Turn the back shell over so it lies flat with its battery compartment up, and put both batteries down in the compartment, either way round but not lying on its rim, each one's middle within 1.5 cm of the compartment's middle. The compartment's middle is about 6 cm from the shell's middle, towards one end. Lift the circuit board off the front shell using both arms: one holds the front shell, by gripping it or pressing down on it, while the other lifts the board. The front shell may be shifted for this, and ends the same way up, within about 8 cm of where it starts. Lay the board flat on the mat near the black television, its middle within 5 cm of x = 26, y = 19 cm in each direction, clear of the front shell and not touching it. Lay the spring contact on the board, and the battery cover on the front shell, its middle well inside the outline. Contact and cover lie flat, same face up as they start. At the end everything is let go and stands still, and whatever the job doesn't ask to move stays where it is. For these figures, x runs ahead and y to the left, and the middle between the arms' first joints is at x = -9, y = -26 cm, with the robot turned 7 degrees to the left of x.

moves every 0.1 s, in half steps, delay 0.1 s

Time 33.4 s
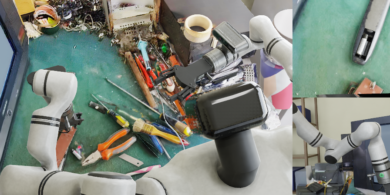C556 R515686376416507446445500584062e604666375 L447731371490597522591500540019e448673306

L526498450500478500500
L524498449499478502500
L529494445500476500500
L525496452498482499500
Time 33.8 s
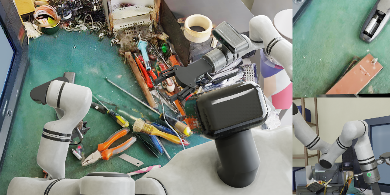C556 R515686376416507446445500584062e604666375 L453730359486597520582500558019e451678302

L518496462498484499500
L518496466500484500500e496500491
L516498470500486500500e489494492
L507496474499490502500
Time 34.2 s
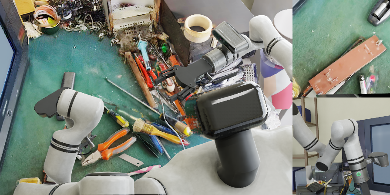C556 R515686376416507446445500584062e604666375 L457729353485597519575499566019e453679300

L504496480499492502500
L506498485500494500500
L507498488500494500500e479484498
L507498488499494502500e471478499
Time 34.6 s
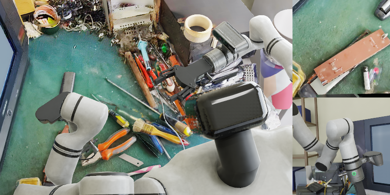C556 R515686376416507446445500584062e604666375 L459729350484597517571499570019e452679299

L499494488501496503500
L502496488500496500500
L501500489e480484499
L502500496e479482500
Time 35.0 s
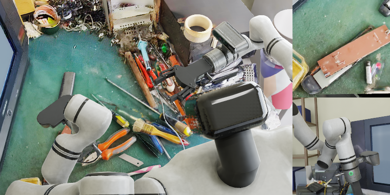C556 R515686376416507446445500584062e604666375 L460729347484597516569500572019e449677299

L496496500
hold
hold
hold
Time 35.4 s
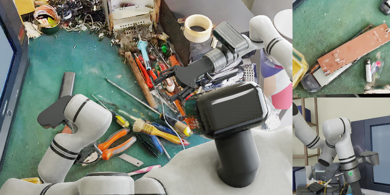C556 R515686376416507446445500584062e604666375 L460729348483597517570500572019e447675299

hold
L482516513
L467532528
L472524519501500503500
L481522515e484486492
L480528517e484486492
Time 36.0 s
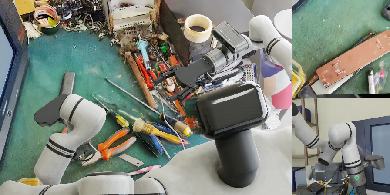C556 R515686376416507446445500584062e604666375 L455735352483597517571500571019e445674297

L476526517
L482520513500502500500
L486518509
L487514507
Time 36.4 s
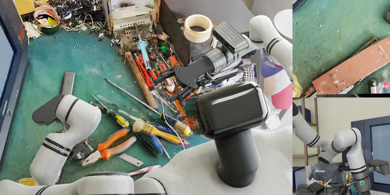C556 R515686376416507446445500584062e604666375 L452738355483597517571500570019e444673296

L490512506
L494508503
L497510501
L497514501
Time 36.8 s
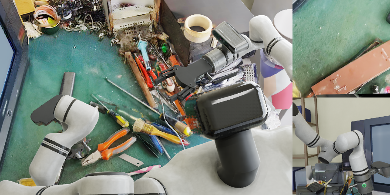C556 R515686376416507446445500584062e604666375 L451740356483597517571500570019e444673296

L498516499
L500510500
L500506500
hold
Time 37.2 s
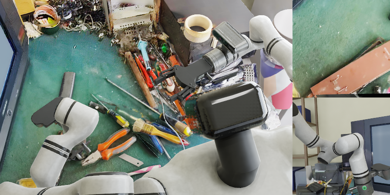C556 R515686376416507446445500584062e604666375 L451742356483597517571500570019e444673295

hold
hold
L500502500500500500488
L500502500500500500488
L500500500500500500493
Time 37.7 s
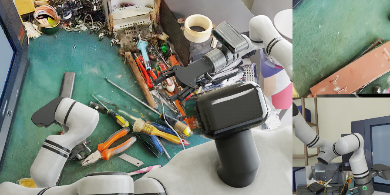C556 R515686376416507446445500584062e604666375 L451742356483597517571500570010e444673295

hold
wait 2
L500490500
L500478500
L496462512500506500500
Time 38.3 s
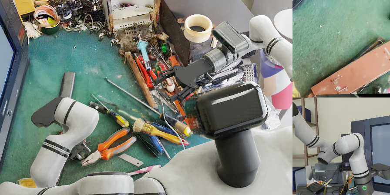C556 R515686376416507446445500584062e604666375 L451741356483597517571500570010e444672296

L492454520500512500500
L484466539502522501500
L478486550500528500500
L476494559502530501500
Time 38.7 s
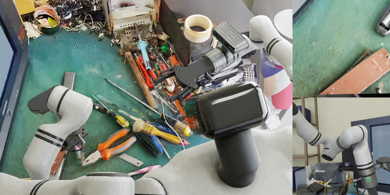C556 R515686376416507446445500584062e604666375 L448735362486597519581500558010e441668301

L475494564502532501500
L475496564500534500500
L476496567503536499500
L476496567503534499500
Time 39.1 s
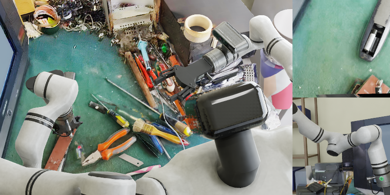C556 R515686376416507446445500584062e604666375 L443735375492597522594500534010e440663307

L477496565503532499500
L481494562503532499500
L485494555500526500500
L489494542500518500500e514488537
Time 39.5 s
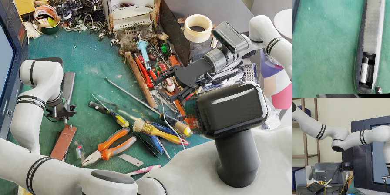C556 R515686376416507446445500584062e604666375 L438736386497597523599501512010e441658314

L495496536503516499500
L496502529501514498500
L497502528501512498500
L500498525503510499500
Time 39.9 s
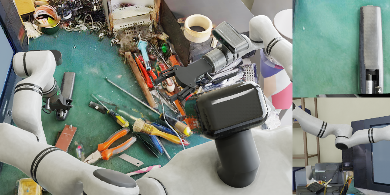C556 R515686376416507446445500584062e604666375 L436736392499597523600501501010e444656320

L501498516501506498500
L501502512
L503506511503504499500
L503508511
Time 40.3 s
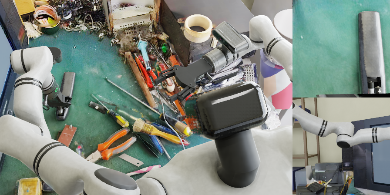C556 R515686376416507446445500584062e604666375 L436737395500597524600500497010e445655323

L501508507
L502506505
L504504505
L504502502
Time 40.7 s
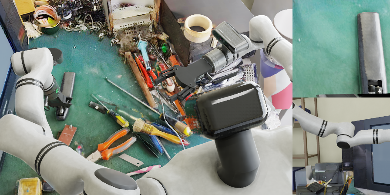C556 R515686376416507446445500584062e604666375 L436739395501597524600500497010e446655324

hold
hold
hold
L501496503500502500511
L499494502500502500511
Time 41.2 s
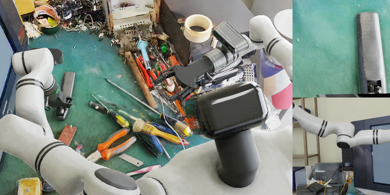C556 R515686376416507446445500584062e604666375 L436739395501597524600500496015e446655324

L512492507500500500508
L525490513
L519500512
L507512504
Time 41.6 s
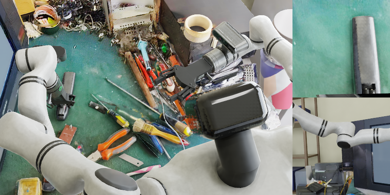C556 R515686376416507446445500584062e604666375 L439738397501597525600500496019e447655325

L498514499
L498510499
L498506499
L498506499
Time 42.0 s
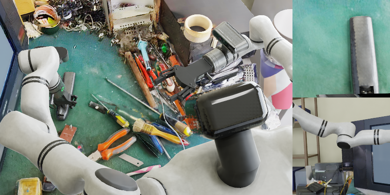C556 R515686376416507446445500584062e604666375 L439739397501597524600500496019e448655325

L498506499
L498506499
L497494494
L496484486497498501500
L486480461496496500500
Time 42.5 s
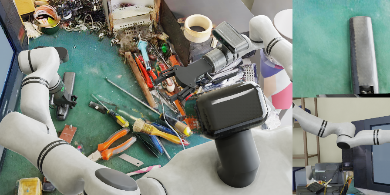C556 R515686376416507446445500584062e604666375 L439738396501597524600500497019e446655324

L476480442493496501500
L473488443493494501500
L476494447496494500500
L476498438494494499500
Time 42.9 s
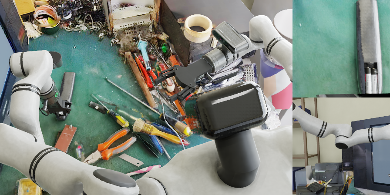C556 R515686376416507446445500584062e604666375 L435736384500598519600500500019e441656316

L469502425491492500500
L480500451496496500500
L480500451496496500500
L479498441494494499500
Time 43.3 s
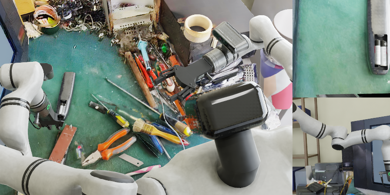C556 R515686376416507446445500584062e604666375 L432736374500599516600499503019e437657309

L471500426491492500500
L480500456495496502500
L484500462496496500500e496508478
L486498459496496500500
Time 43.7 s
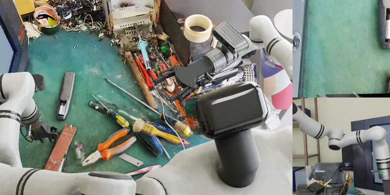C556 R515686376416507446445500584062e604666375 L428736364500599512600499507019e435657302

L482504452495496502500
L486502463496498500500
L486498470
L491498479497498501500
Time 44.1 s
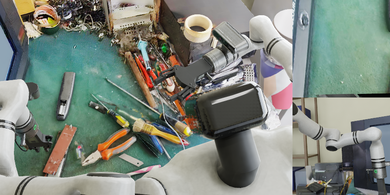C556 R515686376416507446445500584062e604666375 L426737356500600509600499509019e434658297

L493498483
L494498486
L491498482497498501500
L492498485
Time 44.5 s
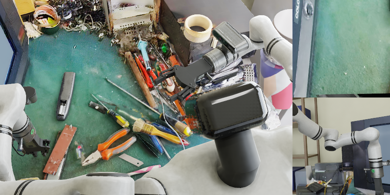C556 R515686376416507446445500584062e604666375 L425737352499600507600500510019e433658295

L493498487
L495498488
L497498494
hold
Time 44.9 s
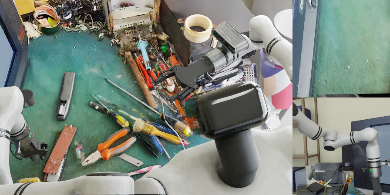C556 R515686376416507446445500584062e604666375 L424737350499600507599500510019e433658293

hold
hold
R496502500501502498460 L499510502
R490506497502504496460 L500524504
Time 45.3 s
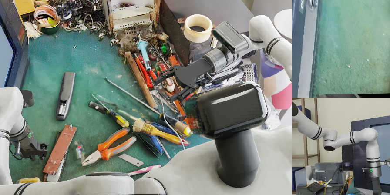C556 R515686376416507446446500584050e605666374 L424737351499600508599500510019e433658293

R481516497502508492460 L502532501498502499500
R474524498503510490470 L502530501
R463532494504512488483 L508516502
R455538490504514484500 L513506500
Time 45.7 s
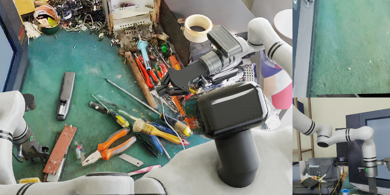C556 R509690375414514451451501587000e608669371 L424742351499600507600500510019e434660294

R451540490504516484500 L523502499
R450538492506518485500 L530502495
R450540492506518485500 L535502498
R450538492506516485500 L536502496
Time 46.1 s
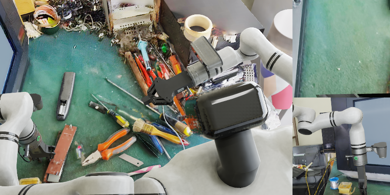C556 R498698373411526463462503592000e611672368 L429742351499600507600500510019e435662293

R448540491507516483500 L538502497
R446538492507518483500 L535504498
R446536492507518483500 L526504498
R448534491507516486500 L520502497
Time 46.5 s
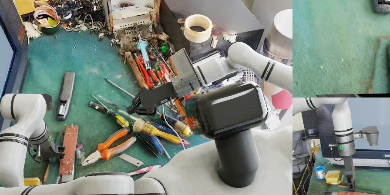C556 R488707371411539475475505597000e609673368 L436742351499600507600500509019e436663293

R448534491509514487500 L507492499
R447534490508514484500 L499482502
R447528490510512485500 L505462521502500501500
R447526490511512488500e441504501 L514448539506498501500
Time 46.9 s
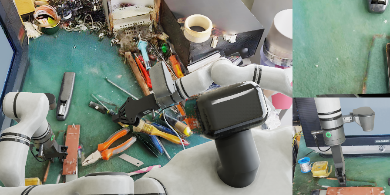C556 R477715369415550487487504599000e602671370 L437739351499600507600500510019e436663294

R468514492507506495500e463510492 L511466531
R481508488505500496500 L512478524
R486510497503504495500 L519478528502500501500
R485508494 L522478536506500501500
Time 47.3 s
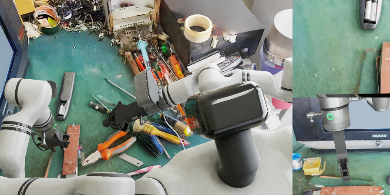C556 R472718368417555493492501600000e595672370 L441731359499599511599500511019e436660299

R487508495502502496500 L518484525
R489506499 L514486521
R491502495501502498500 L510490516
R496502500 L507492513503500499500e508506511
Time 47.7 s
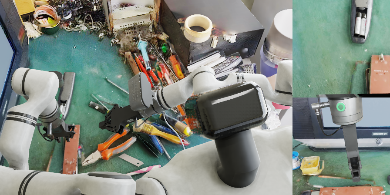C556 R470719367418556495494500600000e592673370 L443729363499599512599500511019e436660303

R495502497e495490509 L508494511e507508508
R496502500e494488511 L508496511
R496502503501502498500 L508494511
R497502501 L506494510502498501500
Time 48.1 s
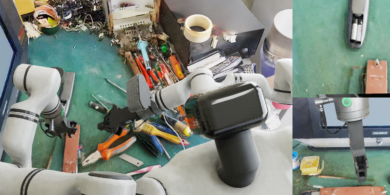C556 R469720367418557495495500600000e591672370 L445727365499599513599500511019e437660305

R496500498 L507494508
L504498505
hold
hold
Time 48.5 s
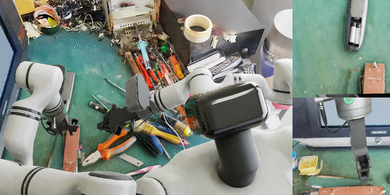C556 R469720367418557495494500600000e590673369 L445727366499599514599500512019e438660306

hold
R493502487501498498500 L502510514499502502532
R488506476 L502522526497506501532
R478510452500494496500 L505534539498508499520
R472514438502490492500e455492499 L505542546500508500500
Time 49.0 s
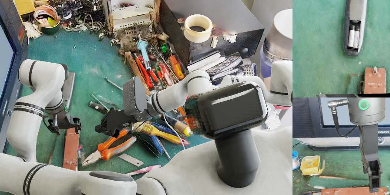C556 R467721363419559494493500600000e587672369 L445731370499599512600500508051e440660309

R473510439503490495500e457484505 L507538542500508500500
R473510443503490495500 L506530528
R471512439503490495500 L502528517
R469510434501488494500 L503526511498502499500
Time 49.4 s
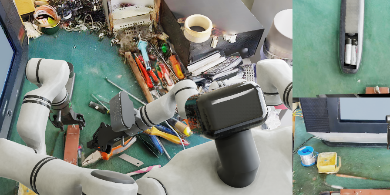C556 R461723350423562490487499599000e578670368 L446738376499599513600500505051e443661314

R472514433501488494500e446478494 L503518506
R471516435501490494500e444472495 L503510504
R469514434503488495500 L500510500
R470524446503488495500 L498506499
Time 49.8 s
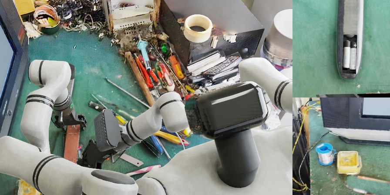C556 R455727338427566485480500598000e567667366 L446741377500599512600500504051e444662315

R473534457501488494500 L499504497
R479532466500490496500e452468488
R488516476e466466500
R490514493503496499500
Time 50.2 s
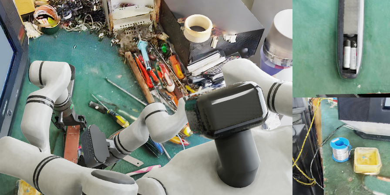C556 R451733330430569480474501596000e559663362 L446741377500599512600500504051e444662315

R490520502
R494524495501496498500
R496518491e479480493
R495510497
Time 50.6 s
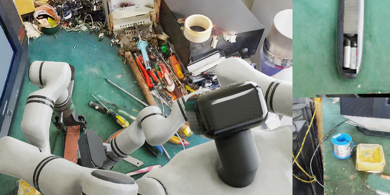C556 R450738330431570480472500596000e555660361 L446741377500599512600500504051e444662315

R496508500
R497512501
R499514497
R498508499
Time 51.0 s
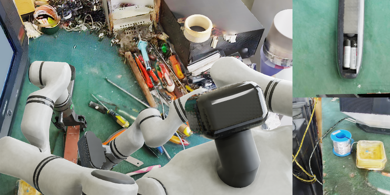C556 R449740330431569480473501596000e553658360 L446741377500599512600500504051e444662315

R501508498
R503508499
R504508502
R505508503
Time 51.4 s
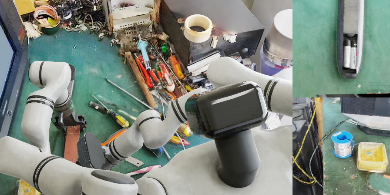C556 R448740330430569480473501596000e551656360 L446741377500599512600500504051e444662315

R508508502
R508508502
R507508504
R505506503
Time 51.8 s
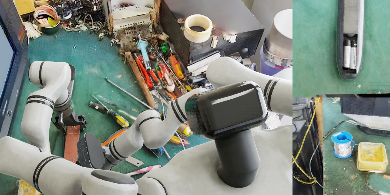C556 R448740330430568480472501596000e551656360 L446741377500599512600500504051e444662315

R506506501
R505506503
R505506503
R505506503
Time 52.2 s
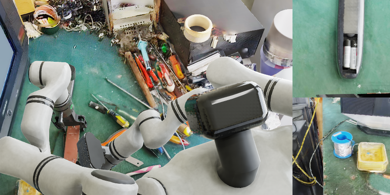C556 R448740330430569480472501596000e551656360 L446741377500599512600500504051e444662315

R505506503
R505506503
R505506503 L500500500500500500481
R505506503 L500500500500500500481
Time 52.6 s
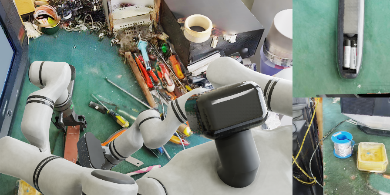C556 R448740330430569480472501596000e551656360 L446741377500599512600500504044e444662315

R505506503 L500500500500500500488
R505506503 L500500500500500500492
R505506503 L500500500500500500492
R505506503 L500500500500500500492
R505506503 L496492500
R505506503 L491484500
R505506503 L470466505
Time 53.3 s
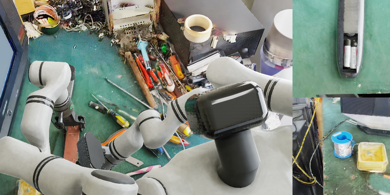C556 R448740330430569480472501596000e551656360 L445740377500599511600500504041e444661316

R505506503 L451454511
R505506503 L435464520
R505506503 L432480526
R505506503 L436486527
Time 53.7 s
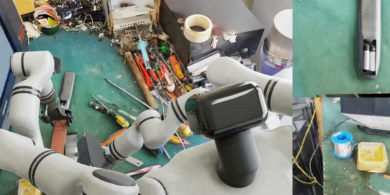C556 R448740330430569480472501596000e551656360 L434735379500599511600500503041e442655319

R505506503 L435498520503496499490
R505506503 L434510510
R505506503 L448510504
R510494503 L471516507
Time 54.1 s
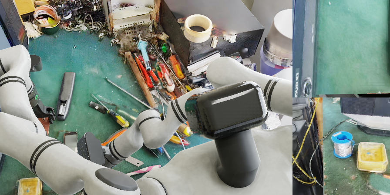C556 R448740330430569480472501596000e551655361 L420737381499599511600500505041e444650324

R513482505 L487530507
R526462511 L498528504
R533442515502498501500 L506516505
R526448520 L507508508
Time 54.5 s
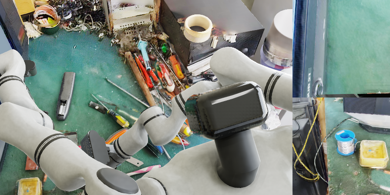C556 R455733331432571479471500596000e555651367 L418742381499599512600500505041e447649328

R532456521 L504504505
R540462514499498502500 L504500505
R536466517 L504500505
R529472518 L503500504
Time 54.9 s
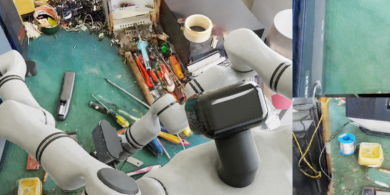C556 R462727333433571479470500595000e561648373 L418742381499599512600500505041e448649329

R522476509 L503500504
R513482509499500502500 L503500504
R511484506 L504500502
R510484503
